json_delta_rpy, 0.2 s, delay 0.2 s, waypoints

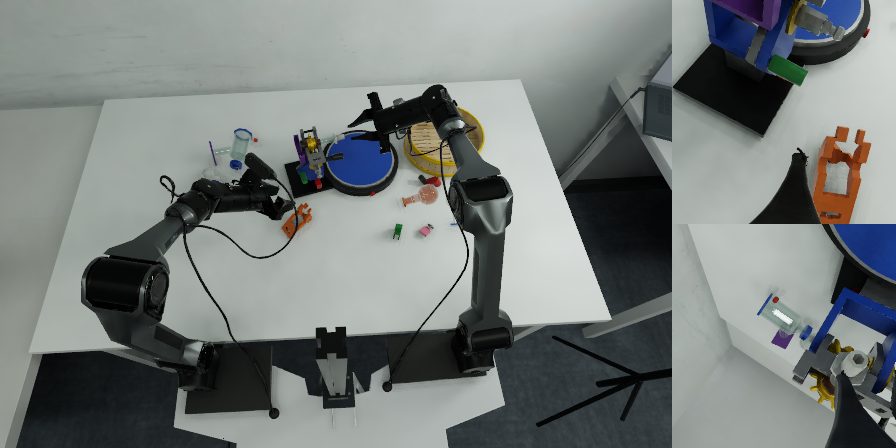R 509 -80 166, 20 79 -58, -83 -18 -53, 25. L 350 108 127, 39 -60 -70, -77 -63 12, 56. Camera -144 -4 924, 46 -1 -89, -6 -100 -1

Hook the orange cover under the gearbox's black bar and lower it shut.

{"right": {"position": {"x": -0.5, "y": 0.0, "z": -1.1}, "rotation": {"roll": -0.4, "pitch": -0.4, "yaw": 0.2}, "grip": 0.27}, "left": {"position": {"x": -11.2, "y": -2.7, "z": -28.8}, "rotation": {"roll": 5.0, "pitch": 0.0, "yaw": -2.9}, "grip": 0.57}}
